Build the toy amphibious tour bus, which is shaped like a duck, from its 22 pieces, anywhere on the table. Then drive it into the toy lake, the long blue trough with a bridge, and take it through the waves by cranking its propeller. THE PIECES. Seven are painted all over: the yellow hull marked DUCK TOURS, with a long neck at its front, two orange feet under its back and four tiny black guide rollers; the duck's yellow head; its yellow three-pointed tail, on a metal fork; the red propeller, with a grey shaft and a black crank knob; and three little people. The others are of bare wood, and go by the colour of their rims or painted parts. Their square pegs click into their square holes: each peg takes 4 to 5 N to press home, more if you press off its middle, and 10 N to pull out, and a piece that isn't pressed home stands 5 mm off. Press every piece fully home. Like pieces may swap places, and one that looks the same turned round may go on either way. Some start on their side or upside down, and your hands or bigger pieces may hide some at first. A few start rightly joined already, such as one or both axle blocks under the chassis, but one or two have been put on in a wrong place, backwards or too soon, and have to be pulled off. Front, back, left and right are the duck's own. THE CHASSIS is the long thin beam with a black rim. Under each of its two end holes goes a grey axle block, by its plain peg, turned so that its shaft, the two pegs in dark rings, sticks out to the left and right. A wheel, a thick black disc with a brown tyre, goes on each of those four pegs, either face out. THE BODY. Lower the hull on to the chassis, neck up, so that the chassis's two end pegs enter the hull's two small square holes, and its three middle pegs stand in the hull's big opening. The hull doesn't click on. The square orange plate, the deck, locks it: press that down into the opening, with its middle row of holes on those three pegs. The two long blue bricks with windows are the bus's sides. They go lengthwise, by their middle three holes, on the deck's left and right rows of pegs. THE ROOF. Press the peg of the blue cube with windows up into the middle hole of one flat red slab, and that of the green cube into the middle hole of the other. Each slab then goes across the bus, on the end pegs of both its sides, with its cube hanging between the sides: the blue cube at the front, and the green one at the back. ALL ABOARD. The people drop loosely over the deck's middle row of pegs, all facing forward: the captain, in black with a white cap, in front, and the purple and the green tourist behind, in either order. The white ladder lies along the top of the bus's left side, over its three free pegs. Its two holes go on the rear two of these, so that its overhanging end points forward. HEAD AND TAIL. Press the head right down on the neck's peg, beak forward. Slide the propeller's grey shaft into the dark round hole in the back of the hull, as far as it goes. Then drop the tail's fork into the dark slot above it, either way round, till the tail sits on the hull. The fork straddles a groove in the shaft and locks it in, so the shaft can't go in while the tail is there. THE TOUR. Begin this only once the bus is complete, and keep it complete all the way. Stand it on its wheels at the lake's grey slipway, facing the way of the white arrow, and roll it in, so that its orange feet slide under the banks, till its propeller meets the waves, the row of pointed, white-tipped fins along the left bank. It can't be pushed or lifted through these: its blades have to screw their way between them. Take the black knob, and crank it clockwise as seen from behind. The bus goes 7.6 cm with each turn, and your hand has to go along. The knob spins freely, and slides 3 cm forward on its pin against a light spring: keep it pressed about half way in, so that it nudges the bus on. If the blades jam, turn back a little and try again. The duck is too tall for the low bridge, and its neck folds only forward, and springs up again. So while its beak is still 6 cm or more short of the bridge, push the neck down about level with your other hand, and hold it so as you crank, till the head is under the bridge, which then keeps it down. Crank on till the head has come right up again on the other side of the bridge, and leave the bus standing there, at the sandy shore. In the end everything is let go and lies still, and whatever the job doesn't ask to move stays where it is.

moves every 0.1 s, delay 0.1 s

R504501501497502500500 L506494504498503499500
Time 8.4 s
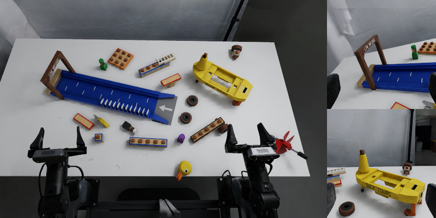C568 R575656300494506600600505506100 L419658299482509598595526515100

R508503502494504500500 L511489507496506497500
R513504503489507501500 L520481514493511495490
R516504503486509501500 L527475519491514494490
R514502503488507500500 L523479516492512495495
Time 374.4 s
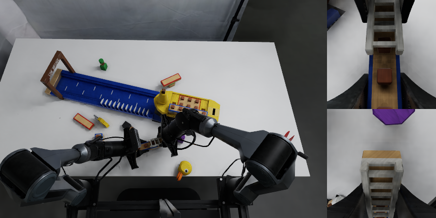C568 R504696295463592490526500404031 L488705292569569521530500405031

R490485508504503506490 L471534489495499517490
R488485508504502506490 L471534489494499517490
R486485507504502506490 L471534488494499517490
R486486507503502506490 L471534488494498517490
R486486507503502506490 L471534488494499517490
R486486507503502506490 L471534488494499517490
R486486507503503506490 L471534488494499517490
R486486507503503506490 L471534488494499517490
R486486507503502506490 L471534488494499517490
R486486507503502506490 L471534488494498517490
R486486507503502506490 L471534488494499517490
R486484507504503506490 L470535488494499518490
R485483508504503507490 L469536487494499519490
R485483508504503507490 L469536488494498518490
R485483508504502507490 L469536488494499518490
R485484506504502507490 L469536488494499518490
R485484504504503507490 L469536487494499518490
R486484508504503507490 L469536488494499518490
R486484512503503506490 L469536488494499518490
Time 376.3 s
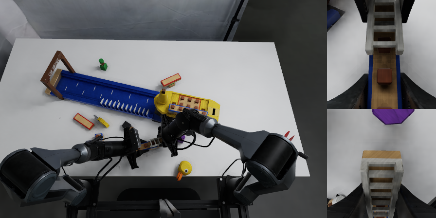C568 R504695295463592491526501404031 L488705292569569522530500404031

R484484510503502506490 L469536488494499518490
R482483508503502507490 L469536488494498518490
R485484508504503507490 L469536488494499518490
R488484508504503506490 L469536487494499518490
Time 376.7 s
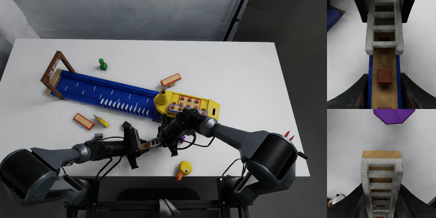C568 R504695295463592490526501404031 L488705292569569522530500405031

R490485508504503506490 L469536487494499519490
R487485508504503506490 L469536488494499518490
R485485507503502506490 L469536488494499518490
R485485508503503506490 L469536488494499518490
R485484508504503506490 L469536488494499518490
R485485507504502506490 L469536488494499518490
R485485507503503506490 L469536488494499518490
R485485508503503506490 L469536488494499518490
R485485508504502506490 L469536488494499518490
R485485508504502506490 L469536488494499519490
R485485508503503506490 L469536488494499518490
R485483508504503507490 L468537488494498519490
R484482508504503507490 L467538487493499520490
R484482508504503507490 L467538487493499520490
R484482508504503507490 L467537487494498519490
R484483507504503507490 L467538487494499519490
R484483505504503507490 L467538487494499519490
R485483509504503507490 L467538487494499519490
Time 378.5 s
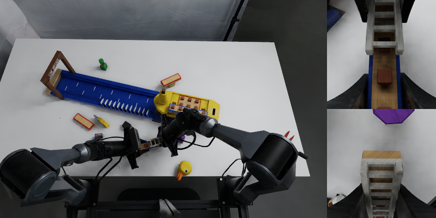C568 R504695295463592491526501404031 L488705292569569522530500404031

R485483512504503507490 L467538487494499519490
R483483510504503507490 L467538487494499520490
R481483508504503507490 L467538487494499520490
R484483508504503507490 L467538487493499520490
R487483509504503507490 L467538487493499519490
R489484509504503507490 L467538488494499519490
R486483509504503507490 L467538487494499519490
R484483508504503507490 L467538487494499519490
R484483508504503507490 L467538487493499519490
R484483508504503507490 L467538487493499520490
R484483508504503507490 L467538487493498519490
R484484508504503507490 L467538487494498519490
R484483508504503507490 L467538487494499519490
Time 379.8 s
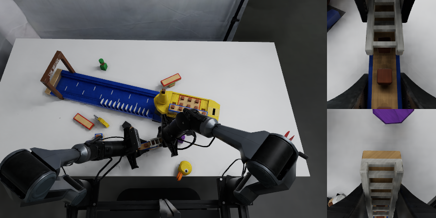C568 R504695295462592491526501404031 L488705292569569522530500404031

R484483508504503507490 L467538487494499520490
R484484508504503507490 L467538487493499520490
R484484508504503507490 L467538487493499519490
R484482508504503507490 L466539487493499520490
R483481509504503507490 L465540487493499521490
R483481509504503507490 L465539487493499521490
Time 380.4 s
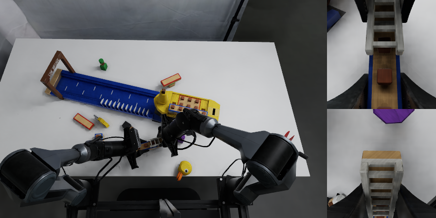C568 R504695295462592491526501404031 L488705292569569522530500404031

R483481509504503507490 L465539487494499520490
R484481507504503507490 L465539487494498520490
R484482505504503507490 L465540487494498520490
R484482509504503507490 L465540486494499520490
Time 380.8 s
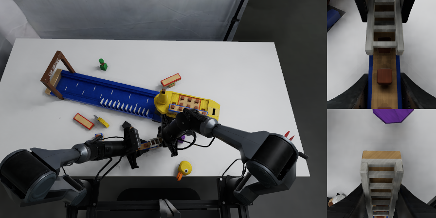C568 R504695295462592491526501404031 L488705292569569522530500404031

R485482513504503507490 L465540486493499521490
R483482511504503507490 L465540486493499521490
R480482508504503507490 L465540487493498520490
R484482509504503507490 L465540487493499521490
R487483509504503507490 L465540487493499521490
R488483509504503507490 L465540487493498521490
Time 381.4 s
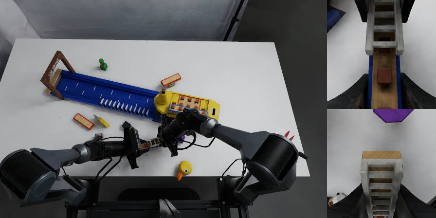C568 R504695295462592491526501404031 L488705292570568522530500405031

R486483509504503507490 L465540487493499521490
R484483509504503507490 L465540487493499521490
R484483509504503507490 L465540487493498521490
R484482509504503507490 L465540487493499520490
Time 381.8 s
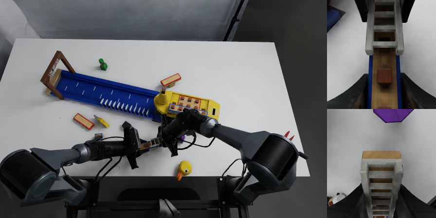C568 R504695295462592491526501404031 L488705292569569522530500404031

R484483509504503507490 L465540487494499521490
R484483509504503507490 L465540487493499521490
R484483509504503507490 L465540487493499520490
R484482509504503507490 L465540487493498520490
R484482509504503507490 L465539487494499520490
R484483509504503507490 L465540486493499521490
R486482508504503507490 L465540486493499521490
R489481508503503507490 L465540487493498520490
R487477509504504509490 L465540487494499520490
R484474510504504510490 L465540486494499521490
R484475508504504509490 L465540486493498521490
R484477506504504509490 L464541486493498521490
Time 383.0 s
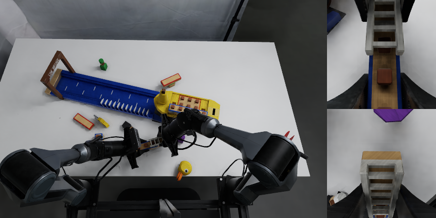C568 R504694295461592491526502404031 L489705292570568522529501404031

R484478509504504508490 L464541486493498521490
R485479511504504508490 L464541486492498521490
R483479510504504508490 L464542486492498521490
R482479508504503508490 L464542486492498521490
R484479509504504508490 L464541486493498521490
R487479509504504508490 L464541486493498521490
R485479509504504508490 L464542486492498521490
R483479508504503508490 L464542486492498521490
R484480508504503508490 L464542486492498521490
R484480509504503508490 L464542486492498521490
R484480509504503508490 L464542486492498521490
R484480509503504508490 L464542486492498521490
R484480508503504508490 L464542486492498521490
R484480509504504508490 L464542486492498521490
R484480509504503508490 L464542486492498521490
R484480508504503508490 L464542486492498521490
R486481508504503507490 L464542486492498521490
R487483507503502506490 L464542486492498521490
R489484507503501505490 L464542486492498521490
R491485506503501504490 L464542486492498521490
R492486506503500504490 L464542486492498521490
R494488505503499503490 L464542486492498521490
R495489505503499502490 L464542486492498521490
R496490505503499502490 L464542486492498521490
R494489505503499503490 L464542486493498521490
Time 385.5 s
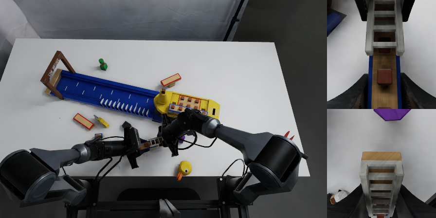C568 R504694295461592492526502404031 L489704293570568522529501404031

R493488505503500503490 L464542485492498521490
R492487506503500504490 L464542485492498521490
R490486506503501505490 L463542485492499522490
R490486506503501505490 L463542485492498522490
R491486506503501504490 L464542485492498521490
R491486506503501504490 L463542485493498521490
R490486506503501505490 L463542485493499521490
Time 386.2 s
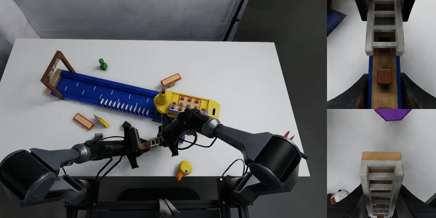C568 R504694295461592492526502404031 L489704293570568522529501404031

R490486506503501505490 L463542485492499521490
R491486506503501504490 L463542485492499521490
R491486506503501504490 L463542485492498521490
R491486506503501505490 L464542485493498521490
R490486506504501504490 L464542485493498521490
R490485506504500503490 L463542485493498521490
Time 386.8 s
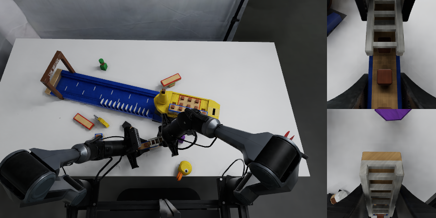C568 R504693295461592492526502404031 L489704293570568522529501404031

R490485505504500502490 L463542485492499522490
R490485505504500501490 L463542485492499522490
R493492503 L466540484493499520490
R509516495498500492490 L470533486495500517490
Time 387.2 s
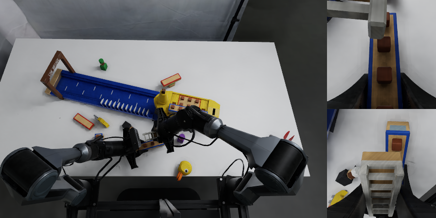C568 R498683299453588499525512404031 L487707292567571521531499405031

R515527492496499488490 L470532486495500517490
R516527492497498487490 L470532486495500517490
R517527492497497487490 L470532486495500517490
R518529491496497486490 L470532486495500517490
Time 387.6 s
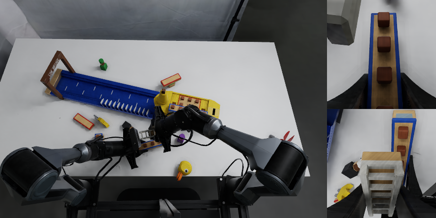C568 R496681299452588501523514404031 L487707292567571521531500405031

R519530491495497487490 L470532486495500517490
R519531491495497487490 L470532486495500517490
R520532491495497488490 L470532486495500517490
R520532491495497488490 L470532486495500517490
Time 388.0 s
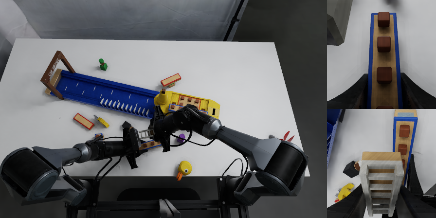C568 R495680299454589502523515404031 L487707292567571521531500405031

R520532491495497488490 L470532486495500517490
R520532491495497488490 L470532486495500517490
R520532491495497488490 L470532486495500517490
R519532491495497488490 L470532486495500517490
R519532491495497488490 L470532486495500517490
R517528492495498490490 L470532486495500517490
